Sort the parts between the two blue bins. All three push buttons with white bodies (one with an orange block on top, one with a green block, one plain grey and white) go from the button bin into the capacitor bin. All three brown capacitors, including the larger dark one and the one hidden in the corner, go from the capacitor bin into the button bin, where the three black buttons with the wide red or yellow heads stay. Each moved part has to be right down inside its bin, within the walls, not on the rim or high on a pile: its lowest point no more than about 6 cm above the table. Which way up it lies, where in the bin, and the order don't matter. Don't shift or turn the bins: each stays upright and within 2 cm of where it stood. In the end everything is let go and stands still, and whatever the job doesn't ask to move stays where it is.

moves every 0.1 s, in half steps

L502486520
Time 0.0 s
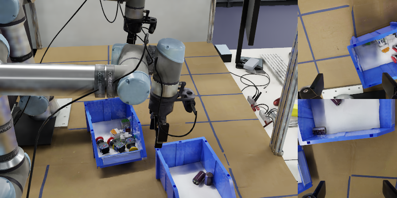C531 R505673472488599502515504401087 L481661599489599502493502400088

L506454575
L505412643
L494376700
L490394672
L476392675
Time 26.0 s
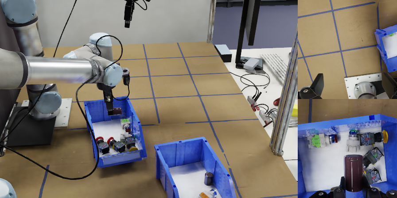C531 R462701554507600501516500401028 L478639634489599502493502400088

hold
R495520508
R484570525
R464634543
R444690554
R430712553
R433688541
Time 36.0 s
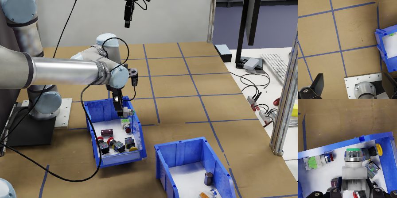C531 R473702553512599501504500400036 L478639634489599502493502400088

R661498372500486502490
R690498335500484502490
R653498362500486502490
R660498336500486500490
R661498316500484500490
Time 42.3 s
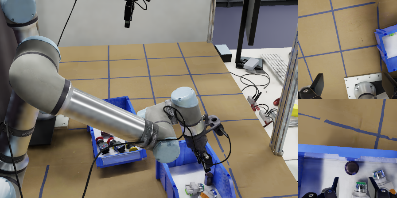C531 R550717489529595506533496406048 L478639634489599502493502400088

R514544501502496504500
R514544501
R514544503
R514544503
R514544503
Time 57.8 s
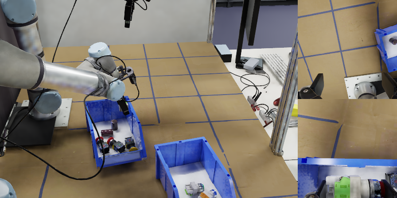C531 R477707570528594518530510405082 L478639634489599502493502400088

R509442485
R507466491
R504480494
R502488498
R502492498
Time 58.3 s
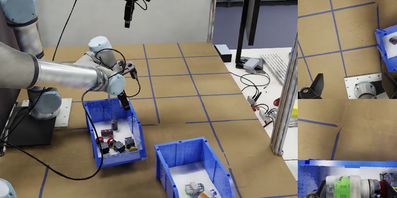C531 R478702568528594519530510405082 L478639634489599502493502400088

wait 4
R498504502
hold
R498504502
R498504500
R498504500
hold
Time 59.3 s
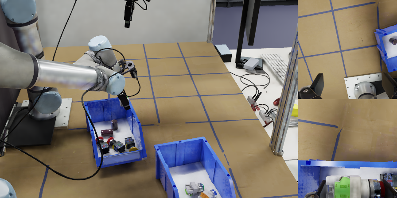C531 R478701568528594519530510405082 L478639634489599502493502400088

hold
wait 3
R506500494500504502490
R526500482500514502490
R553502460500530504490
R585502435500550504490
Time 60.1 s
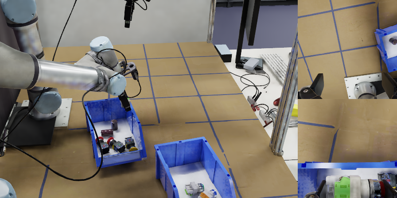C531 R480702566528595517525510404082 L478639634489599502493502400088

R616500407500570506490
R640500381500590506490
R658500354500604506490
R666500331498616504490
R667498313498622502490
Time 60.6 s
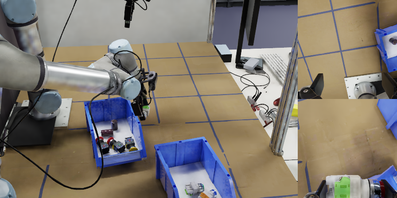C531 R498703551529596505485510402082 L478639634489599502493502400088

R662496300498624500490
R653494293498624498490
R639492296498618496490
R620492307496610494490
R600492325496596494490
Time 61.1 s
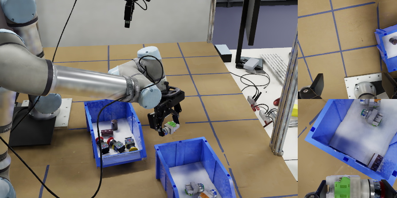C531 R523702518526595484426509434082 L478639634489599502493502400088

R578492354496580494490
R555492392496558494490
R536494429498538496490
R521496460498522498490
R512496479500510498490
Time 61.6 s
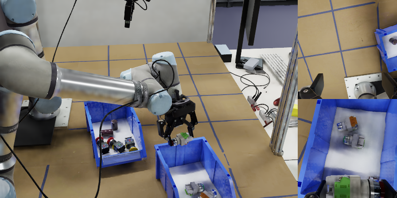C531 R530702503522594475410510458082 L478639634489599502493502400088

R507496491
R504496494
R504496498
R502498498
R502498500
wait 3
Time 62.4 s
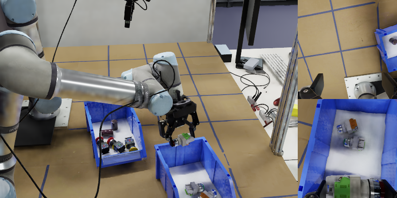C531 R531701502522594475409511459082 L478639634489599502493502400088

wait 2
R506522494
R526574482500502500490
R545642463
R555702444500506502490
R553724434
R541700437
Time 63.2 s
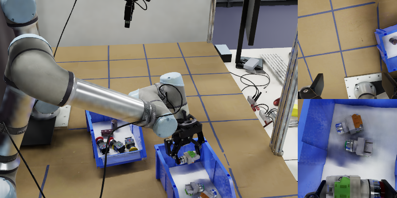C531 R537722496522594475409511460083 L478639634489599502493502400088

R526644454
R513590469
R505550482
R501526492
R500514496
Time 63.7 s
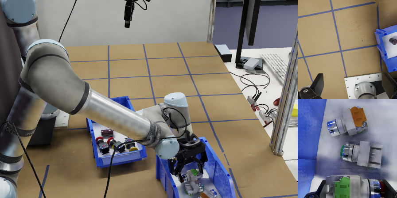C531 R540735492521594475408510461083 L478639634489599502493502400088

R500508498
R500506498
hold
hold
hold
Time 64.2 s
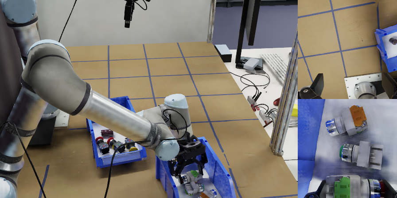C531 R540737491521594475408510461083 L478639634489599502493502400088

R500498500500500500514
R500496502500500500505
R498488504500500500505
R496478506500500500505
R491458511500500498505
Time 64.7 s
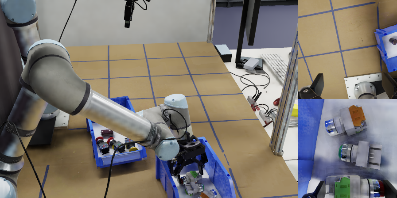C531 R539736491520595475408509461087 L478639634489599502493502400088

R489438517
R480428524503506514500
R472422530508510531500
R466432529510514545460
R464444529514518553460
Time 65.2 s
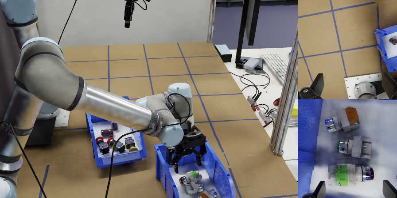C531 R537728494513596476407503463087 L478639634489599502493502400088

R464452525513520559460
R462462523515520561490
R464466523515520563461
R464468523515520563475
R464468523515522565488
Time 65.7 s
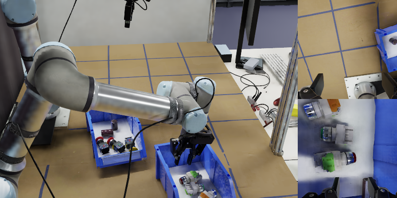C531 R530721498476596484408473473042 L478639634489599502493502400088

R464468523515522565488
R466468523515522565500
R466468523515520563500
R472472520512516551500
R479478514509512539500
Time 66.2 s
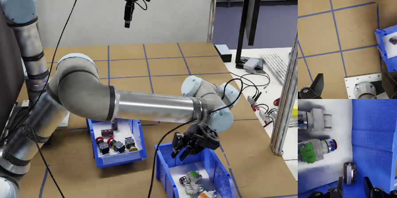C531 R525717502446584495419446479035 L478639634489599502493502400088

R487486509506508525500
R494492506503504514500
R498496504502502506500
hold
hold
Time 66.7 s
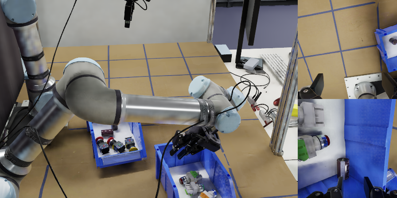C531 R524716503439579498423440480035 L478639634489599502493502400088

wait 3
R500512498
R500524498
R498536498
R496544498
R494546500
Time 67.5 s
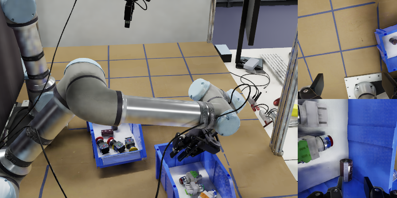C531 R524719503439579498422440480035 L478639634489599502493502400088

R494548500
R490548499
R486548499
R480546498
R476544498
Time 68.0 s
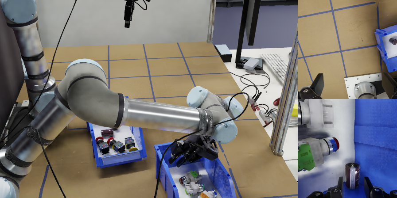C531 R523725503439579498422440480035 L478639634489599502493502400088

R472542500
R470538500
R470534500
R472532500
R476526500
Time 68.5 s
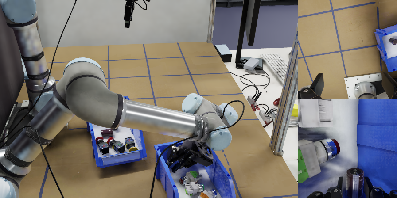C531 R519732502439579498423440480035 L478639634489599502493502400088

R480520500
R484516501
R486512501
R490508501
R492506501
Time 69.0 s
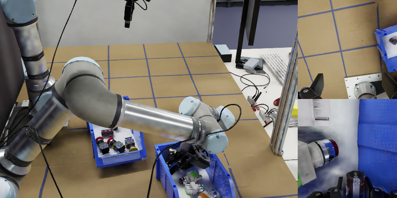C531 R517735502439579498423440480035 L478639634489599502493502400088

R494502502500500500465
R496500502500500500465
R496500502500500500465
hold
R498500500500500500472
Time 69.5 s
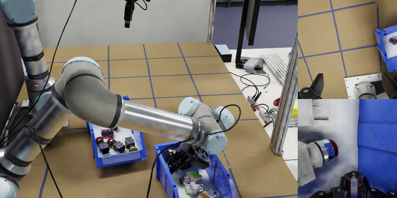C531 R516735502439579498423440480028 L478639634489599502493502400088

R498500500500500500472
R498498500500500500472
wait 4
R504492500
R510484501
R522466502
R534450501
R534412501
R530380500
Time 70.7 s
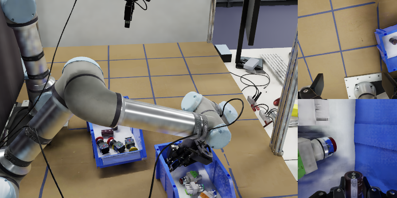C531 R519729503439579499423440480028 L478639634489599502493502400088

R522350500
R514326499
R508360499
R504386498
R502410498
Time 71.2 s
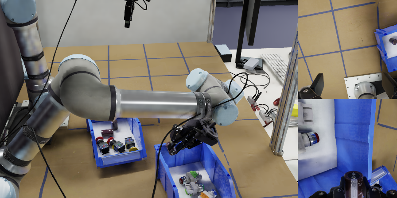C531 R521708503439579498423440480028 L478639634489599502493502400088

R502440498
R502460498
R502478498
R502488498
R504494498
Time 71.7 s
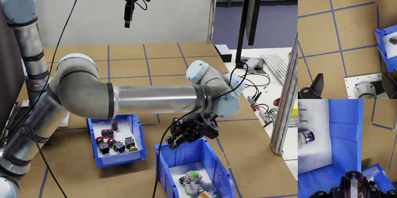C531 R521702503439579498423440480028 L478639634489599502493502400088

R504496498
hold
hold
hold
hold
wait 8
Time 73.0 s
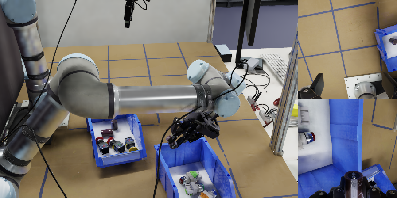C531 R522702503439579498423440480028 L478639634489599502493502400088

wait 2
R498500504
R495502512496504496490
R490504525491508491490
R483504543485512485490
R475504560482518476490
R468506578478522470490
R459506591475528464490
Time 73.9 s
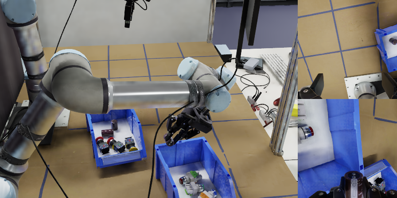C531 R519703510446584496417446490028 L478639634489599502493502400088

R450504604475532458490
R439504613476538454490
R428500619480542450490
R420498622484548449490
R410494623488552447490
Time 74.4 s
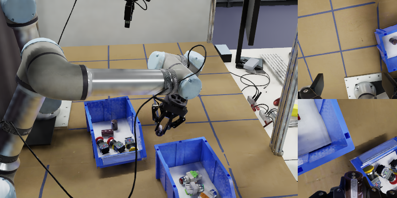C531 R509704526466594494407467513028 L478639634489599502493502400088

R402490621494554447490
R396488616500554450490
R393484610506554452490
R392482600509554457490
R393480590515550461490
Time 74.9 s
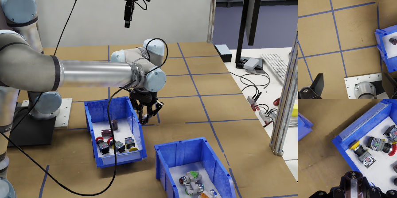C531 R494703544490599500409491540028 L478639634489599502493502400088

R397478578517548465490
R404478567518542471490
R415480553518536477490
R431482541516530481490
R450486528513522487490
